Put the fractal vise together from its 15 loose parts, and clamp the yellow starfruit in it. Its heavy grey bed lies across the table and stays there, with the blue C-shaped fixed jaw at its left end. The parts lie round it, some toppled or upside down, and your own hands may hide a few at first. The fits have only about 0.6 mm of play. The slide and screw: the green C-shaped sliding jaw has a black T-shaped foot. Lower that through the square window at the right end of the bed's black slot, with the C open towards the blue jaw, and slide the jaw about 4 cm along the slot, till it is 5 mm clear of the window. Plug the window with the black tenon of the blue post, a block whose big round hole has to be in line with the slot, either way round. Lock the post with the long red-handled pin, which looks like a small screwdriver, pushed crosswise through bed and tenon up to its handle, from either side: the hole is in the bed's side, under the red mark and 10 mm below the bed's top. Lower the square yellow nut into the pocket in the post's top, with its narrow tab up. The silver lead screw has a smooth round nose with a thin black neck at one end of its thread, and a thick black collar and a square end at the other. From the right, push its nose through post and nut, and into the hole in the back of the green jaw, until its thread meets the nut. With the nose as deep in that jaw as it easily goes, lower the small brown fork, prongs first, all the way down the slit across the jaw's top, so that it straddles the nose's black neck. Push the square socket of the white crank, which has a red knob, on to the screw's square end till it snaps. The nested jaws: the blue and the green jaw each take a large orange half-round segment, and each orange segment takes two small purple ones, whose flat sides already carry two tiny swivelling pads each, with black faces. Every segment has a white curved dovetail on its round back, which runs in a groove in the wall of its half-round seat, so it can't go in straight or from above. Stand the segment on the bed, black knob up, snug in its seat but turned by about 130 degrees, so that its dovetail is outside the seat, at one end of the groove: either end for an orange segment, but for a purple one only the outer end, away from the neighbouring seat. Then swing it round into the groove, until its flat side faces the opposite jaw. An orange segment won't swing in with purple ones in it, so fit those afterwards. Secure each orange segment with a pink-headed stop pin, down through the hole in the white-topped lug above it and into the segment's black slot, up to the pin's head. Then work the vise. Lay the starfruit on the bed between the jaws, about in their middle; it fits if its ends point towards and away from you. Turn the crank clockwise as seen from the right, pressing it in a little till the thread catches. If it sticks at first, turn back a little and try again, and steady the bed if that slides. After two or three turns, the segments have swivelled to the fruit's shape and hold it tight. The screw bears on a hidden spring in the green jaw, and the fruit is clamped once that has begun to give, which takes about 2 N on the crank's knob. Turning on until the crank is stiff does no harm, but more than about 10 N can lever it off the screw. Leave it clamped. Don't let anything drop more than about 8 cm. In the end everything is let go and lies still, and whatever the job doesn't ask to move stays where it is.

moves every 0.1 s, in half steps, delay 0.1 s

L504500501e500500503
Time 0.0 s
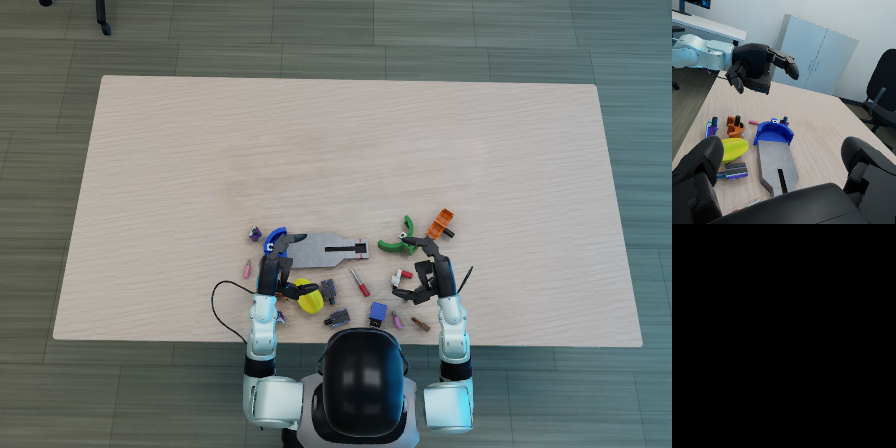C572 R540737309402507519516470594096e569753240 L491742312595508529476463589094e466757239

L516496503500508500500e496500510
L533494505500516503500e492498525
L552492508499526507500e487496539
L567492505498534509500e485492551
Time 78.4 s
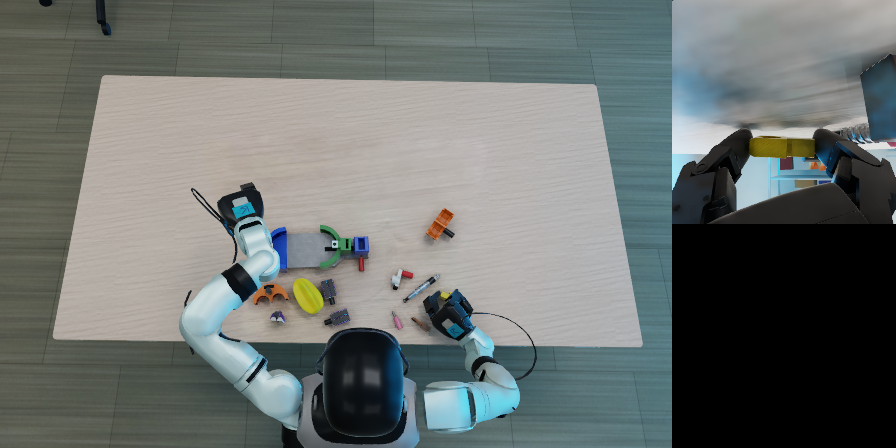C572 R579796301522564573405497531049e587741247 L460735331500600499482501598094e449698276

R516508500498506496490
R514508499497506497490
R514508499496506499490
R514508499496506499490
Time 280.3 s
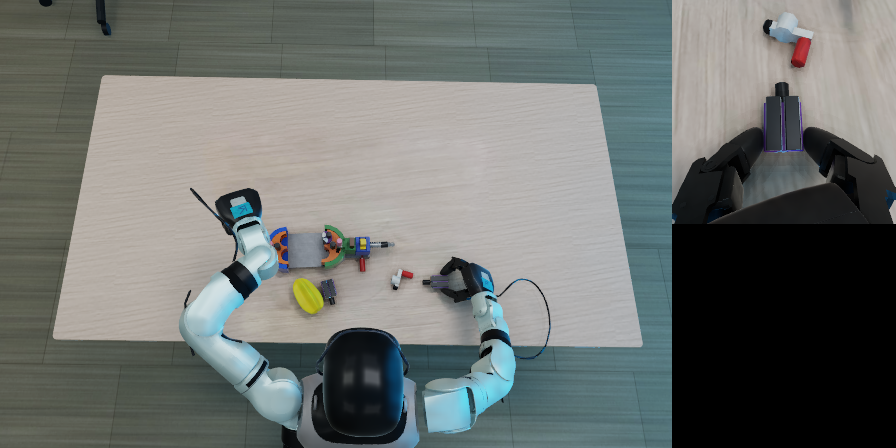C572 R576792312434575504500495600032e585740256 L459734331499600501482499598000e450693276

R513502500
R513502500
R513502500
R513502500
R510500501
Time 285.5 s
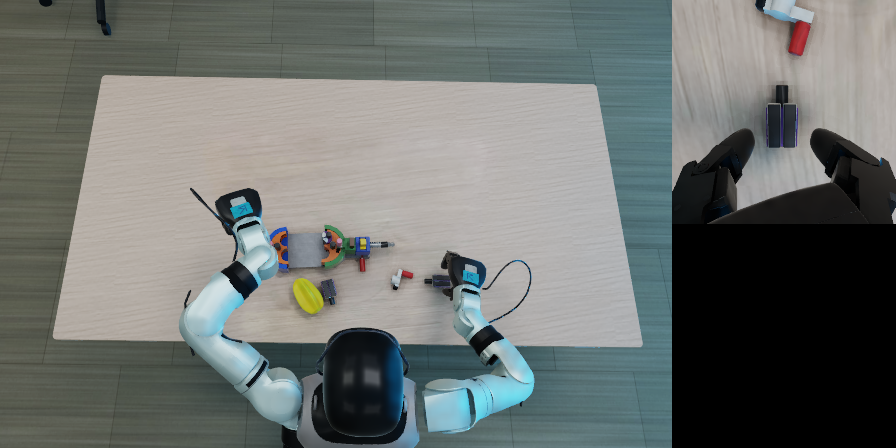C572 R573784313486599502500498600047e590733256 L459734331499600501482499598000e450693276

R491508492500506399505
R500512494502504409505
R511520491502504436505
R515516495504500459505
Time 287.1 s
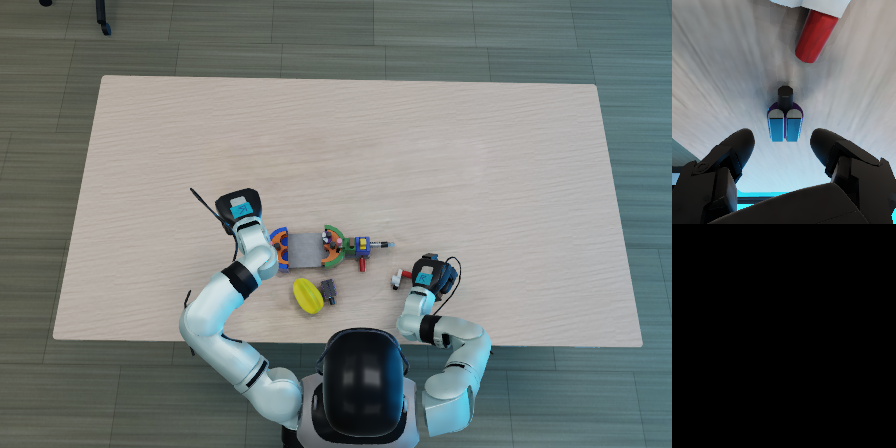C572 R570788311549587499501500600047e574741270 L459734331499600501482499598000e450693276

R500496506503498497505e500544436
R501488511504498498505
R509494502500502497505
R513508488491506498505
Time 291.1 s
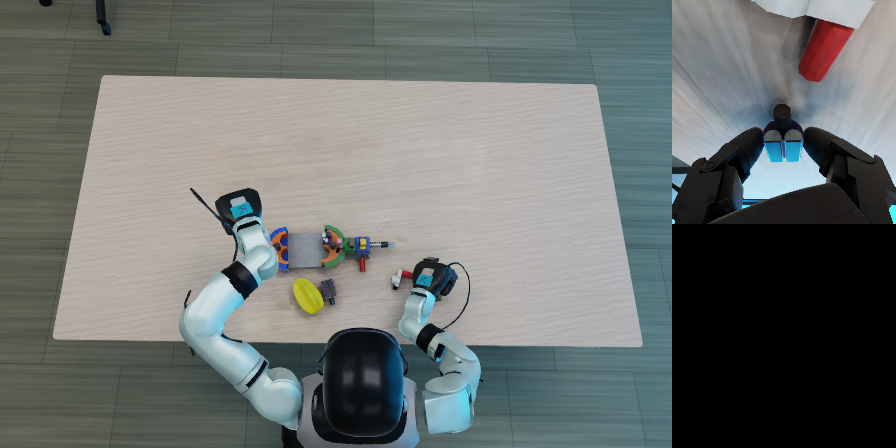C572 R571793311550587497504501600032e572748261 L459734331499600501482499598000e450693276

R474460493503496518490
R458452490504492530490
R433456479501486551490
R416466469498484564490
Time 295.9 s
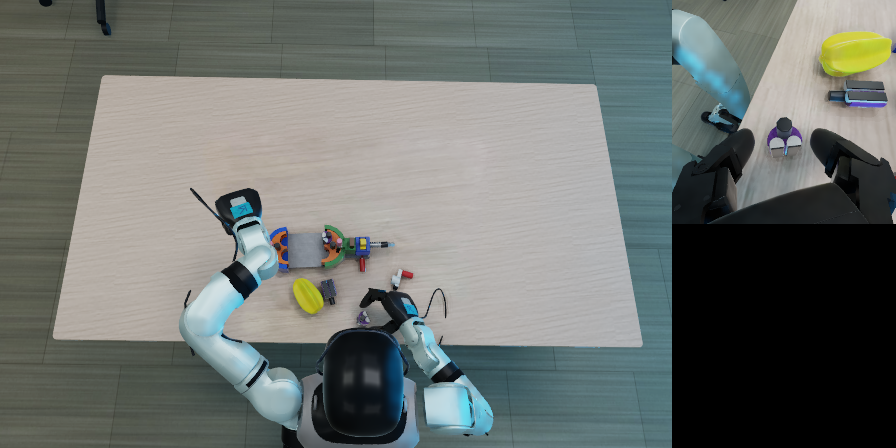C572 R526783288427565479470497595047e576749237 L459734331499600501482499598000e450693276

R500498500500500500505
R500498500500500500505
R500498500500500500505
R500500500500500500505
R500500500500500500505
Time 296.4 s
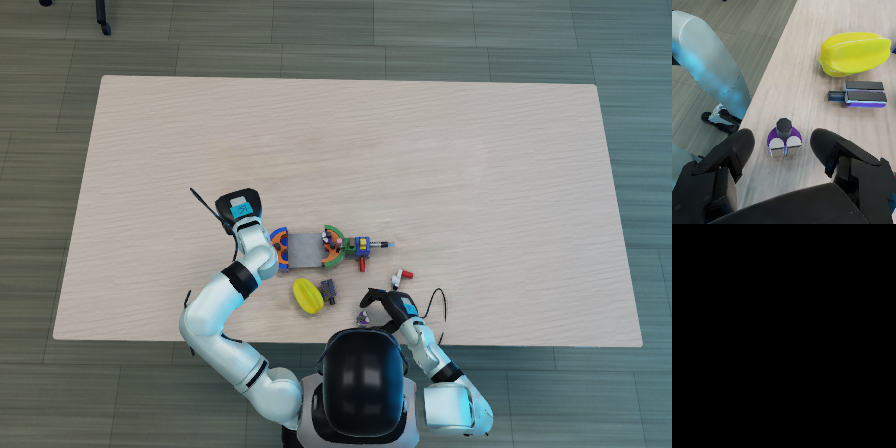C572 R526783288427565479470497595047e577749237 L459734331499600501482499598000e450693275

R500500500500500500505
R509498502500500497505 L512506492502512501533
R515496505501500496505 L523514486503522503533
R541484522506498484505 L551532465508548507529
R565472538511496475505 L577544450512570510519
R597460560516496461505 L597554436515590510513
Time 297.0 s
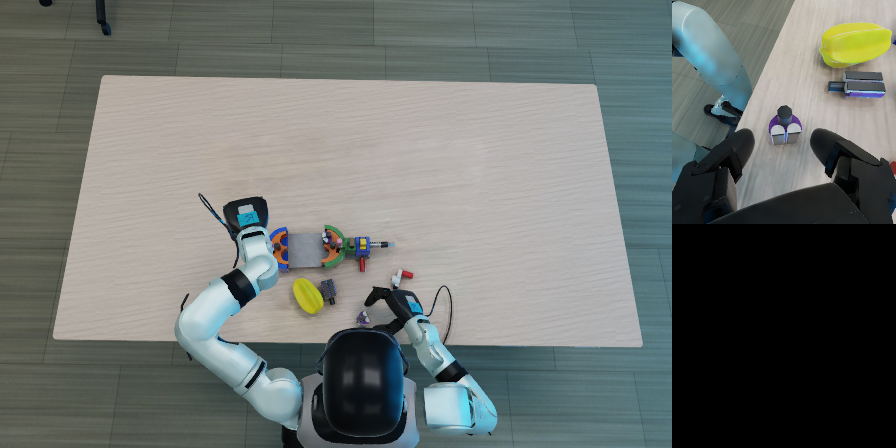C572 R532781290433572479468498595047e581746239 L465740326497600504504496600022e448694274

R611452570519496456505 L608558433516598512510
R625448579521496452505 L611564427515602513508
R631446581522496450505 L611564424515602513506
R634448584522496450505 L610566421515602513506
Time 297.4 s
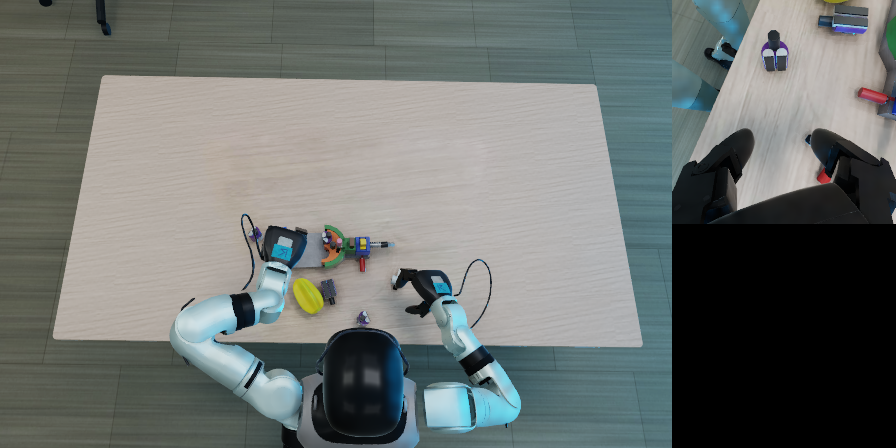C572 R550774301454587484464498593047e588739245 L481749316495599515553490584026e446698273

R638448585523496449505 L606566420516600512505
R637448584523496449505 L602566419515600510505
R635450582523498449505 L598564421514598512505
R607462563517500462505 L596566419514596512505
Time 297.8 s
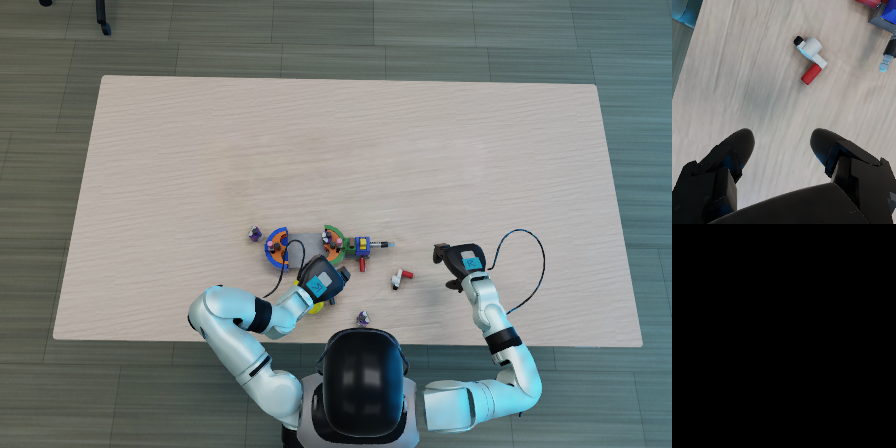C572 R572766314483598494458498591047e594730252 L502760303501597525593490536027e454703282

R583472545514502472505 L593568419515594513505e580554545
R547484522507502485505 L577566435515582510505e567556529
R529484515507504492505 L567564447513572509505
R516486512507504495505 L542550467509548508505
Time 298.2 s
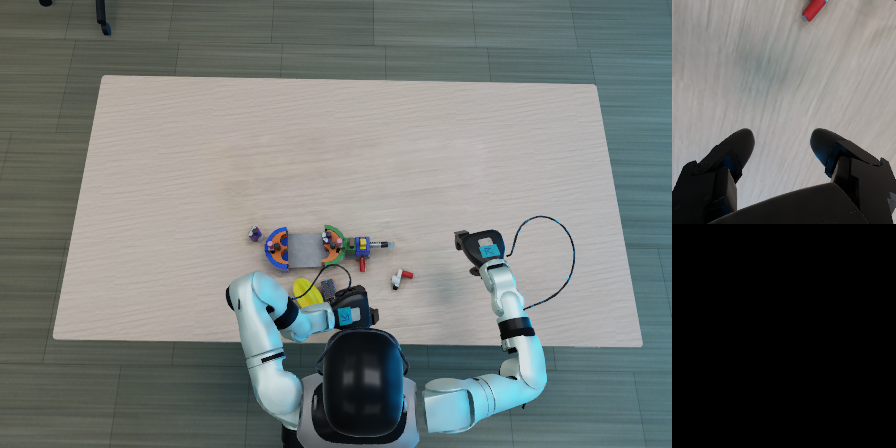C572 R582763320497600499456500590047e595726256 L519772290511595531598495480027e468711290

R515484513505504497505 L519540482503526505505
R514484512505504497505 L501522493500508503505e495520496
R514484512505504497505 L498512493499504502505e490512496
R512488508504504498505 L498502493499502502505
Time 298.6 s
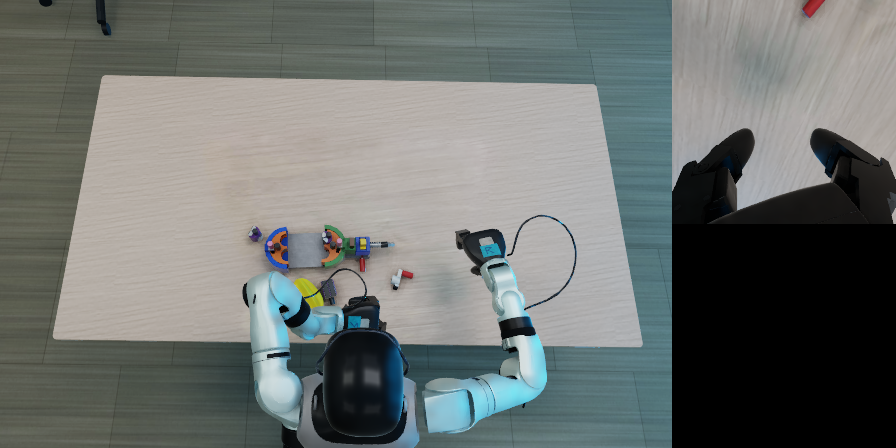C572 R583763321498600500457499590047e595725256 L523778287513594532594499465027e474716291

R508490507504502498505 L501500493499502502505
R505494504503502500505 L499500492497502500505
R502496501503500500505 L499500492497502500505
R502498501500500500505 L498498493497500500505
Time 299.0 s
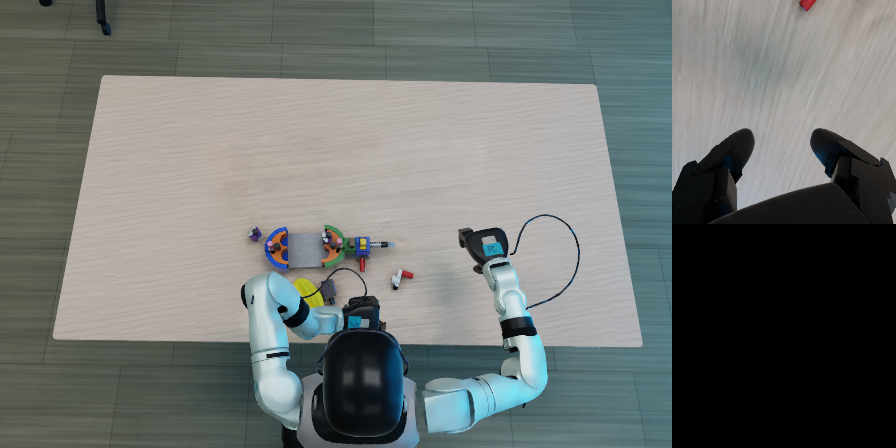C572 R584762322499600501458498591047e595725256 L523778287513594532593499465027e473717291

R500500500500500500505 L498498496497500500505
R498502499500500500505 L500500497500500500505
R498504499500500500505 L500500500500500500505
R498502499500500500505 L500500500500500500505
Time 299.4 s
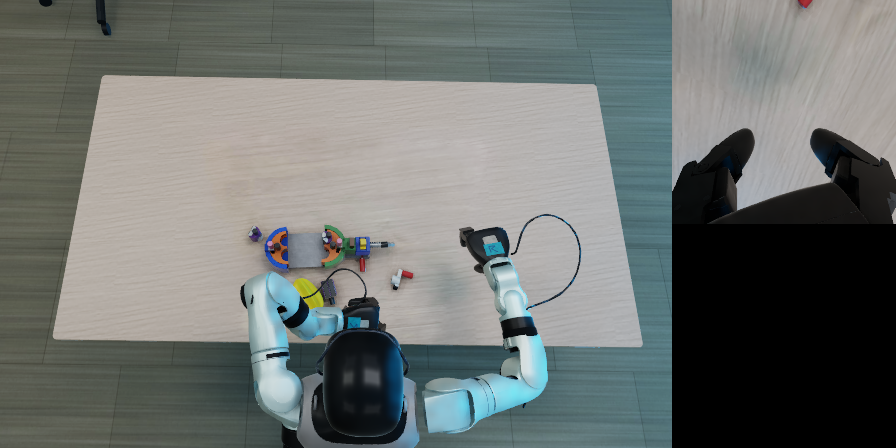C572 R585761322499600502458498591047e595725256 L523778287513594531593499464027e473717291

R497500500500498500505 L500500500500500500505
R497502500500498500505 L500500500500500500505
R498502499500498500505 L499500502500500500505
R500500500500500500505 L499500502500500500505
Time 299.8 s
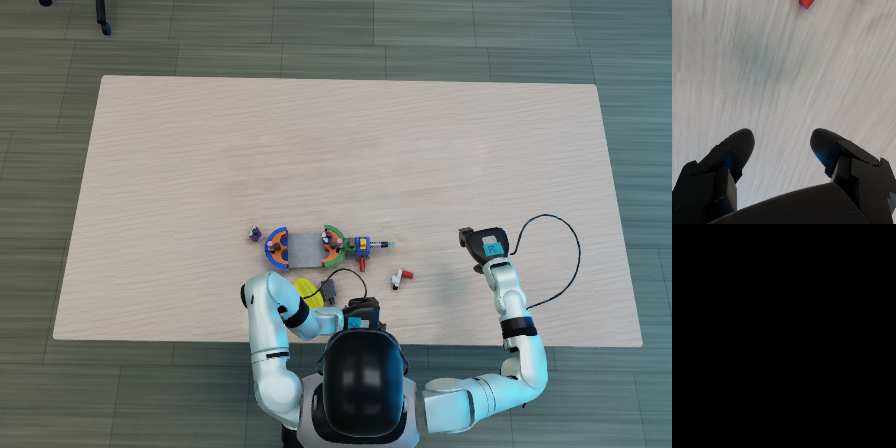C572 R584761322499600502458498591047e595725256 L523778287513594531593499464027e473717291

R500500500499500502505 L500500500500500500505
R500500500499500502505 L500500500500500500505
R500500500500500500505 L500500500500500500505
R500500500500500500505 L500500500500500500505
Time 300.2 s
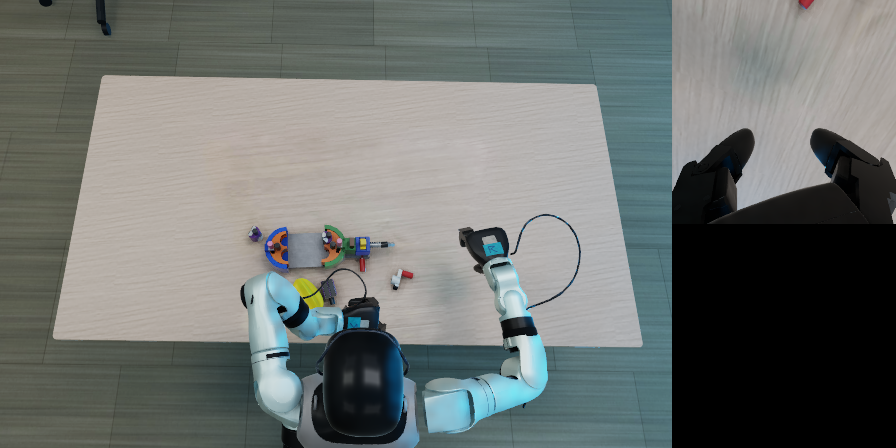C572 R584761322499600502457498590047e595725256 L523778287513594531593499464027e473717291

R500500500500500500505 L500500500500500500505
R498500499500500500505 L500500500500500500505
R498500499500500500505 L500500500500500500505
R498500499500500500505 L500506503500498500505
R500500500500500500505 L500512503500498500505
R500500500500500500505 L500524506500498500505
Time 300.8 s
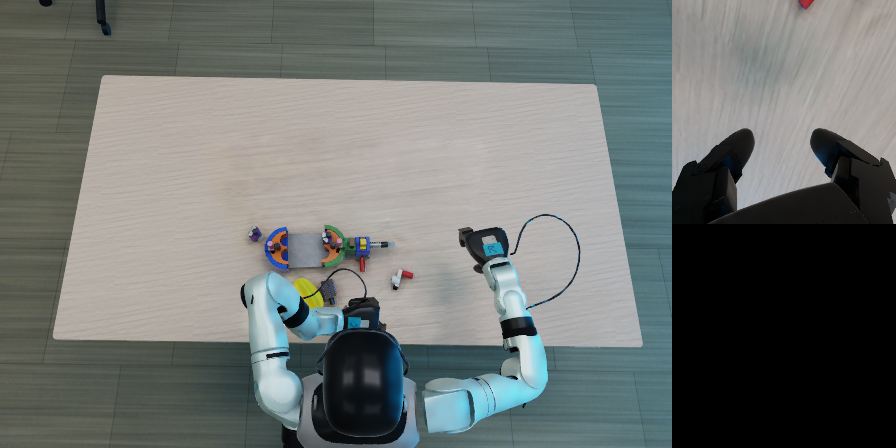C572 R584761322499600502457498590047e595725256 L523778287513594531593499464027e473717291

R500500500500500500505 L500532506500496500505
R500500500500500500505 L500530506500496500505e487532491
R500500500500500500505 L499522507499498502505e482528490
R500500500500500500505 L502508507503500500505
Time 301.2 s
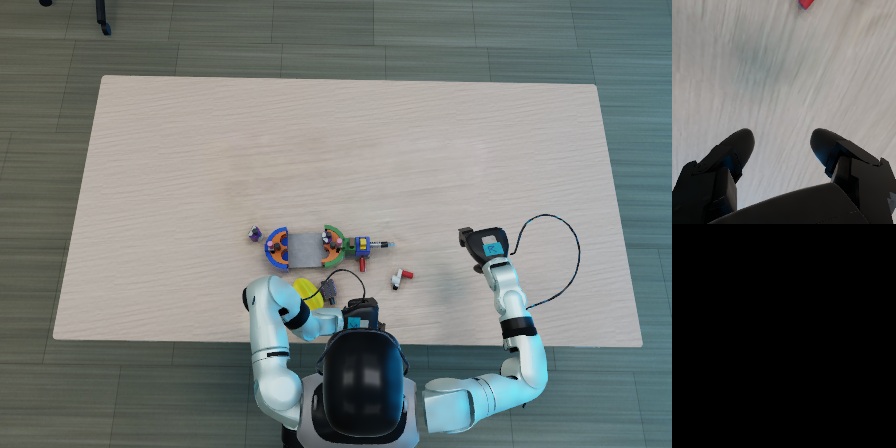C572 R584761322499600502457498590047e595725256 L523784287512594531594499466027e472721290

R500500500500500500505 L505502504503502500505
R500502500500500500505 L503502500500500500471
R500500500500500500505 L502500501500500500471
R500500500500500500505 L501500498500500500482
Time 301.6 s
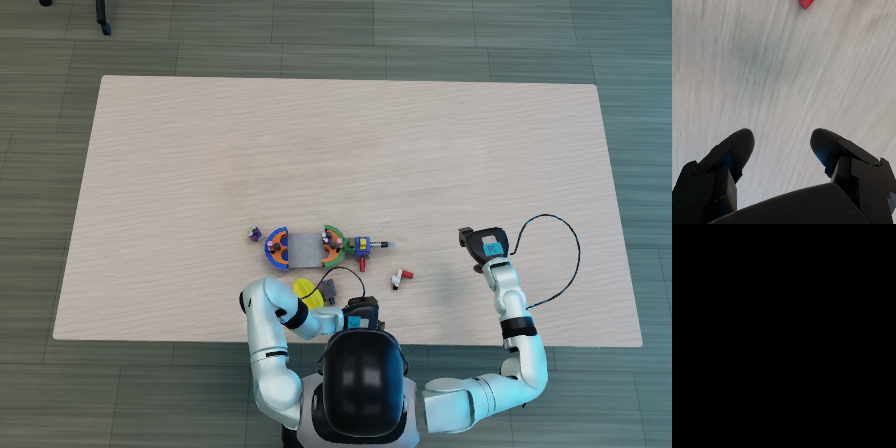C572 R584761322499600502457498590047e595725256 L523784288513594532594499466016e471723289

R500500500500500500505 L501500498500500500493
R500500500500500500505 L501500498500500500493
R500500500499500502505 L500500500500500500493
R500500500500500500505
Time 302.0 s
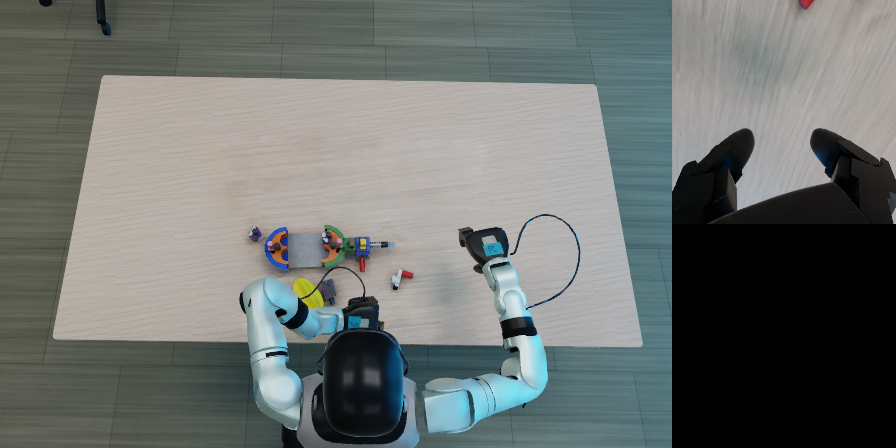C572 R584761322499600502457498590047e595725256 L523784288512594532594499466010e471723289

R500500500500500500505
R502500501500502500505
R500500500500500500505
R500500500500500500505 L500496500
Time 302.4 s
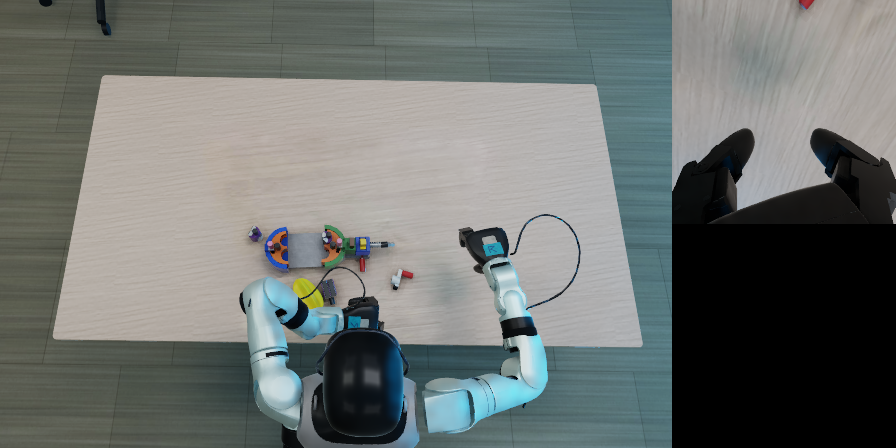C572 R584761322499600502458498591047e595725256 L523784288513594532594499466010e471722290

R500500500500500500505 L502492501
R500500500500500500505 L500480503
R500500500500500500505 L499468507
R500500500500500500505 L486462522500496500493
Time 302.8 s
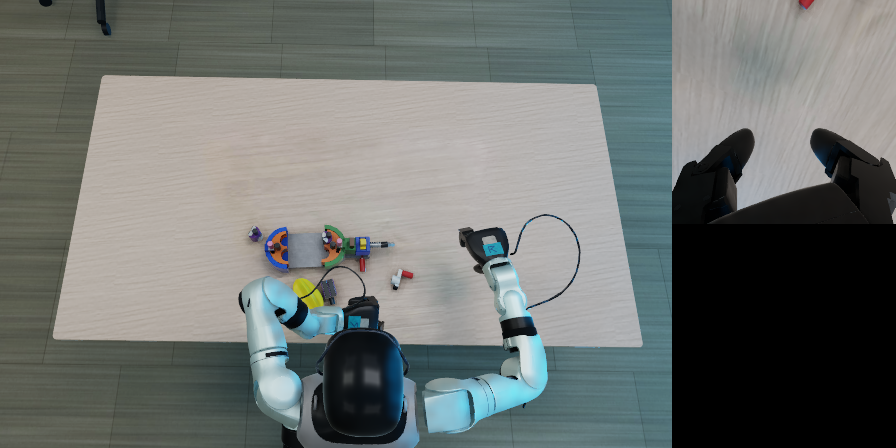C572 R584761322499600502458498591047e595725256 L523781289512594532594499465010e469720289

R500500500500500500505 L475460532498494499493e460464494
R500500500500500500505 L460454553497490500493e448452487
R500500500500500500505 L455448564498490499493
R500500500500500500505 L448442579498488499493
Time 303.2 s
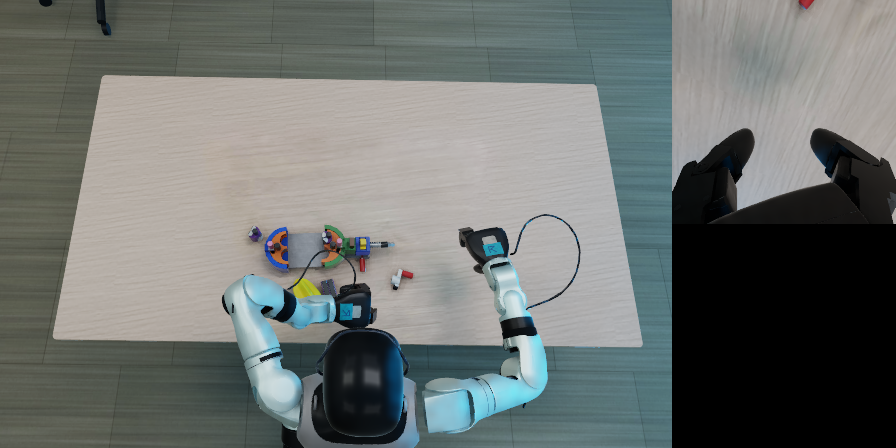C572 R584761322499600502458498591047e595725256 L516773298510594534596500470010e463712288

R500500500500500500505 L441442587497486497493
R500500500500500500505 L434444591496484499493
R500500500500500500505 L433448596497482497493
R500500500500500500505 L433468596497482497493
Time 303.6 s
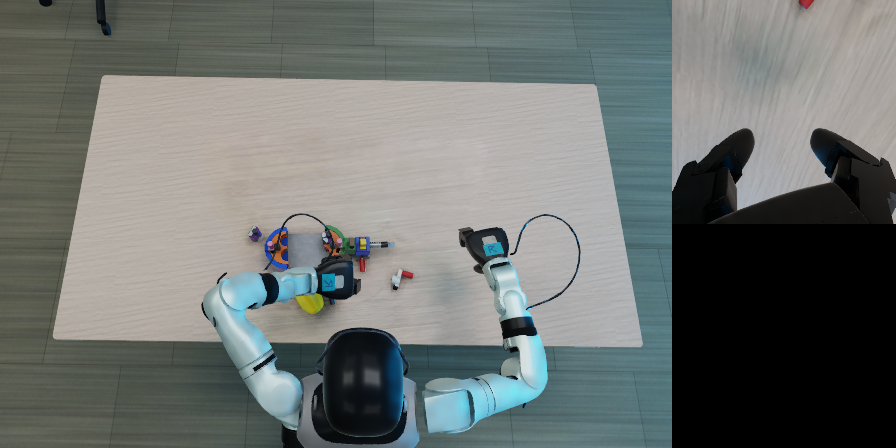C572 R584761322499600502458498591047e595725256 L505764313508594534598500478010e458704285

R500500500500500500505 L432488594497480497493
R500500500500500500505 L444514581500482497493
R500500500500500500505 L453530570501484498493
R500500500500500500505 L467538551503488497493
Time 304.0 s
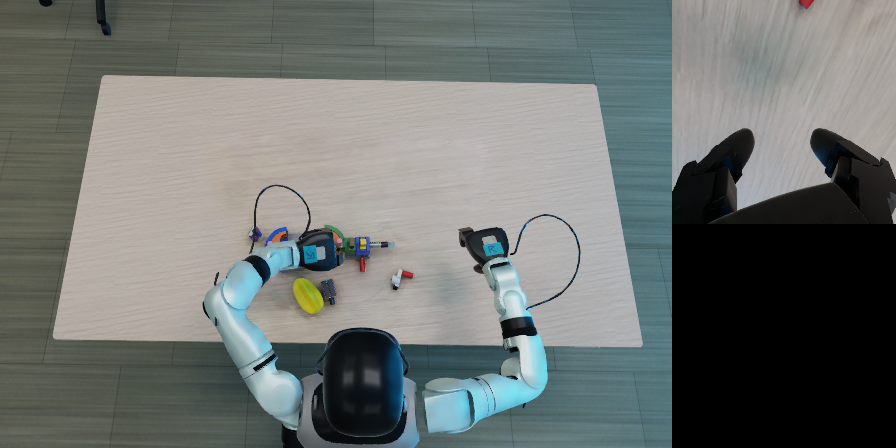C572 R584761322499600502458498591047e595725256 L496767325505595532599500485010e459706286

R500500500500500500505 L476536540504490498493
R500500500500500500505 L485534527505492497493
R500500500500500500505 L491542513502494501493
R500500500500500500505 L492538501
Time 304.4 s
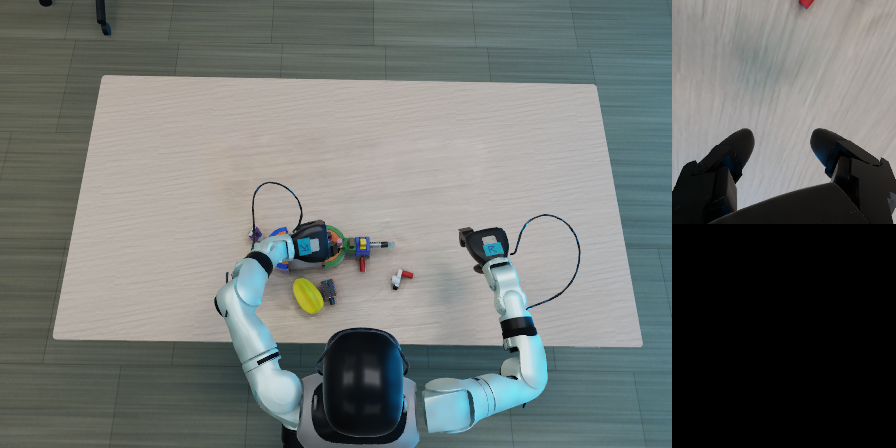C572 R584761322499600502458498591047e595725256 L494772331508592538599496488010e462712288

R500500500500500500505 L490538494493496505493
R500500500500500500505 L489532485490498505493
R500500500500500500505 L489526485490498505493
R500500500500500500505 L492524482488498505493
